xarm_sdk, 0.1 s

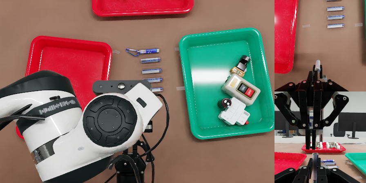R 306 15 119, 100 -2 0, -2 -100 1, 13. L 312 23 163, -1 0 -100, -1 -100 0, 8. Camera 307 -18 865, 14 2 -99, -2 -100 -2
right.set_servo_cartesian([306.0, 15.0, 118.8, 105.5, -89.6, 73.6])
right.set_gripper_position(122)
left.set_servo_cartesian([311.7, 22.9, 162.9, 179.9, 0.6, -0.4])
left.set_gripper_position(77)

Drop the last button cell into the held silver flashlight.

right.set_servo_cartesian([305.8, 15.0, 118.7, 111.3, -89.7, 67.8])
right.set_gripper_position(3)
left.set_servo_cartesian([311.5, 15.7, 158.5, 179.7, 0.4, -0.6])
left.set_gripper_position(24)
